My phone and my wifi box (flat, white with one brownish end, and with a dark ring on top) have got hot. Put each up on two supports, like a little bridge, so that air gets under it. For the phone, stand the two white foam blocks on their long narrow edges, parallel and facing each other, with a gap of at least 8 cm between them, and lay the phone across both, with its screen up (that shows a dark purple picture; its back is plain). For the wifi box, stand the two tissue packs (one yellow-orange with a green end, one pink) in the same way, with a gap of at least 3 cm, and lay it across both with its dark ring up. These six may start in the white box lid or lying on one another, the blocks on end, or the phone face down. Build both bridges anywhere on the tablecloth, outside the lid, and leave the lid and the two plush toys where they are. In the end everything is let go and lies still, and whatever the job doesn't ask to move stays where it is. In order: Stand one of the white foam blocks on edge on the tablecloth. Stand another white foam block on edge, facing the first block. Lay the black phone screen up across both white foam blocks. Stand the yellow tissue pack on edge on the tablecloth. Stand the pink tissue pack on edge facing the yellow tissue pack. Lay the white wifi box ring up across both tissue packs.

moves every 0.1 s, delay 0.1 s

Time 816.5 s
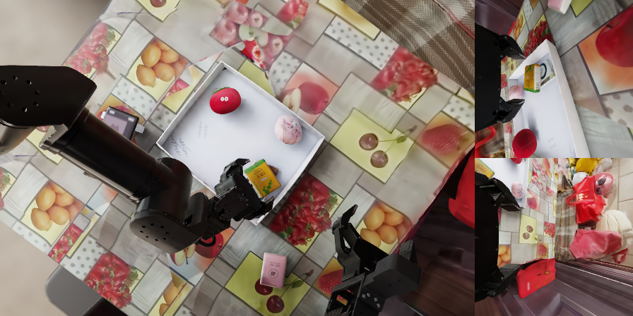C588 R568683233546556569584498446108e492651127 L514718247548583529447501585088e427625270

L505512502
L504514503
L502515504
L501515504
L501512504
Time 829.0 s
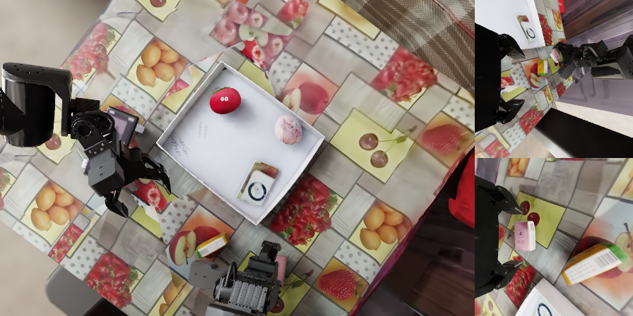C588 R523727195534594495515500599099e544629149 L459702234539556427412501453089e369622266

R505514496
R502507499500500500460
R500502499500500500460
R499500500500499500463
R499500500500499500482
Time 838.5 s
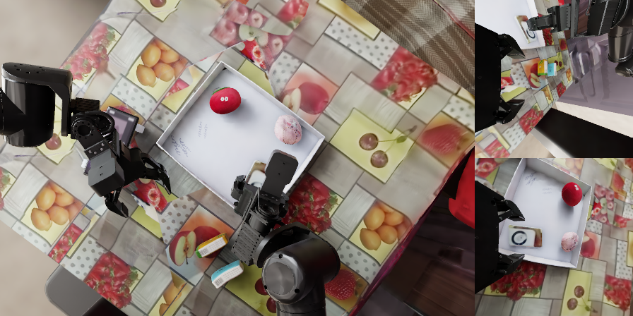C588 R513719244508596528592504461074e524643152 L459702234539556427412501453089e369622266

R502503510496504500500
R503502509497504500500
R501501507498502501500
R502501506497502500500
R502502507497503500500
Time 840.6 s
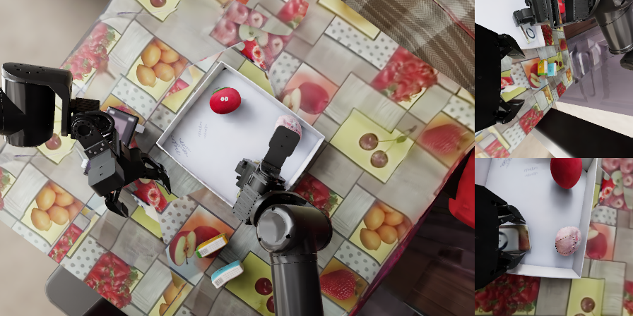C588 R515732251509598518588500453060e522640169 L459702234539556427412501453089e369622266

R499501500500500500486
R499501500500500500486
R499501500500500500486
R499493500
R499485500
R500471501
R501462501
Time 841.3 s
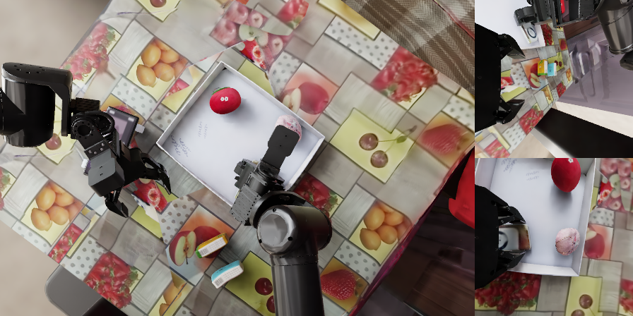C588 R515726251510598517588499453060e523640168 L459702234539556427412501453089e369622266

R501468502
R501477502
R501489500e508496498
R501496501e507496499
R502499500
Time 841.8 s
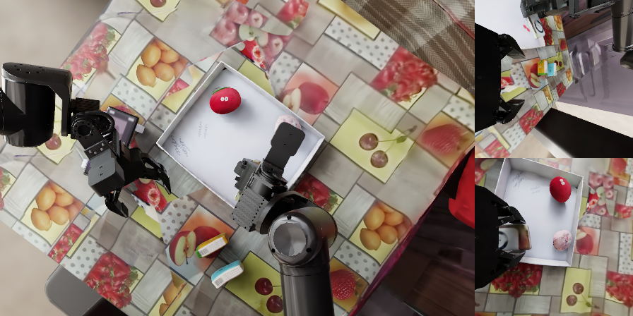C588 R515716251509598518588500453060e525639165 L459702234539556427412501453089e369622266

R500498501
R500498501
hold
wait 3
R498499496500497500490
R495499491500494500490
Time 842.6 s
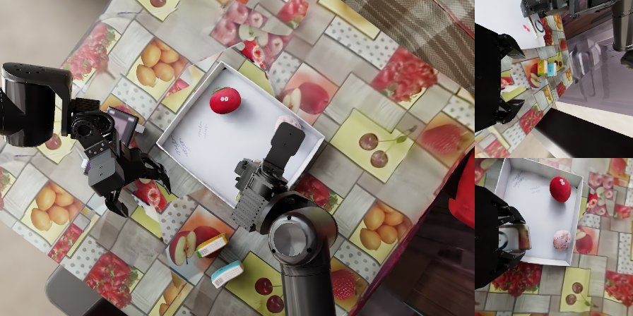C588 R515716251509598518589500453060e527639165 L459702234539556427412501453089e369622266

R488499481500488500490
R482499473500484500490
R480500469500482500490
R479499468500480500490
R487500479499488500490
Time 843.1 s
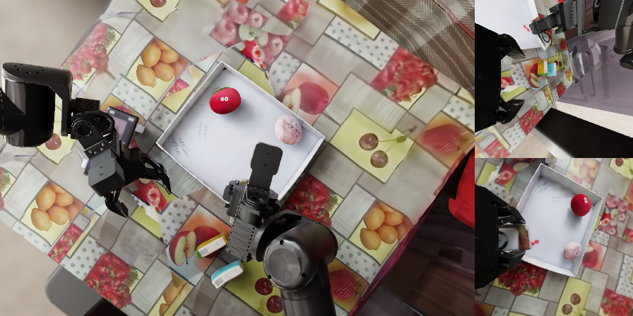C588 R508714240504598520597501477060e531638157 L459702234539556427412501453089e369622266

R488500480499489500490
R483499473500483500490
R487500480500488499490
R487500479499489500490
R482498473500484500490
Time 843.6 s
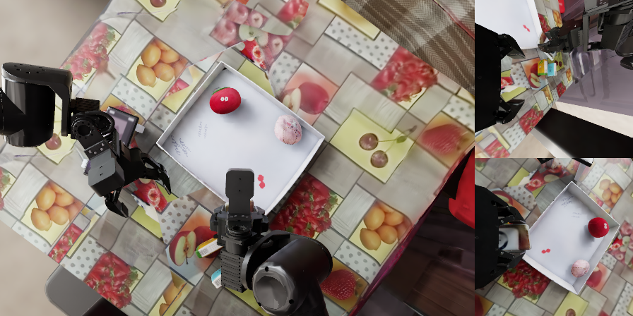C588 R501713229500598521600500500060e535637151 L459702234539556427412501453089e369622266

R488499480500488499490
R487499480500488500490
R484498473500483500490
R488499480499488500490
R489500483499490500490
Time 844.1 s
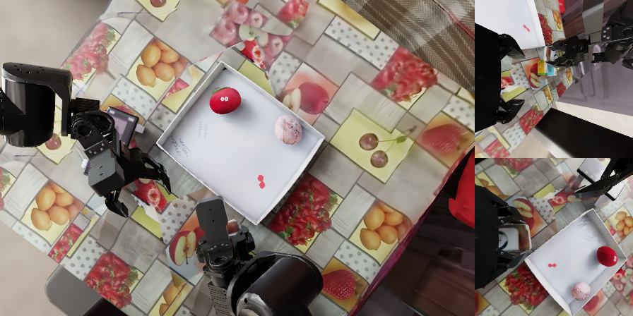C588 R494712218495598520597500525060e538635147 L459702234539556427412501453089e369622266

R488500481500488500490
R488500480500488500490e511490499
R492504485500491499490e510491502
R495508489500493499490
R494509490500495500490
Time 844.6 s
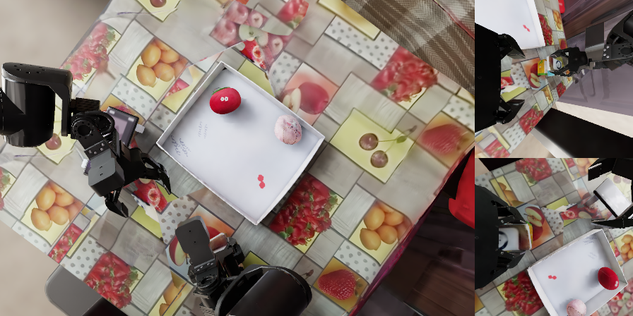C588 R489713210491598519591500541060e542632146 L459702234539556427412501453089e369622266

R497505494
R499506497
R499507499e502498505
R500509499e502498505
R501509499
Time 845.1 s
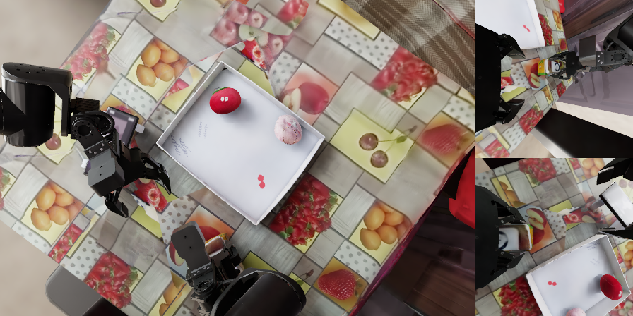C588 R487716208491598519590500544060e542631146 L459702234539556427412501453089e369622266

R500506499
R499504499
R499505500
R499504499499499500520
R499503499499499500520
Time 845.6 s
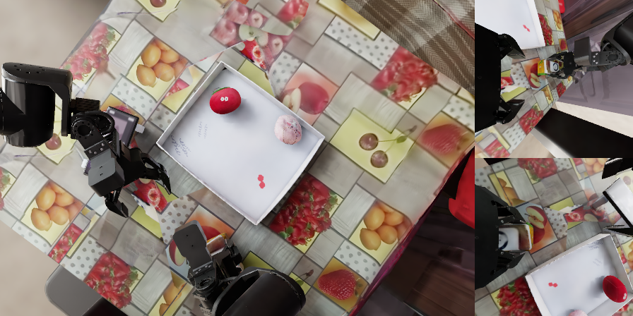C588 R488718208491598519590500544062e542631146 L459702234539556427412501453089e369622266

R499502500500500500516
R499502499500500500505
R499501499
R499501498
hold
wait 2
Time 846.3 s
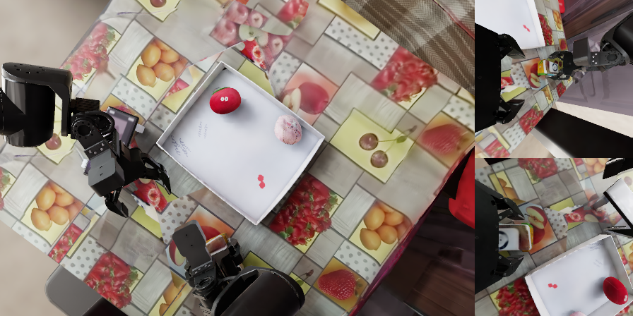C588 R488719208491598518590500545079e542631147 L459702234539556427412501453089e369622266

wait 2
R500494500
R501487499
R502472499
R504461499
R504458501
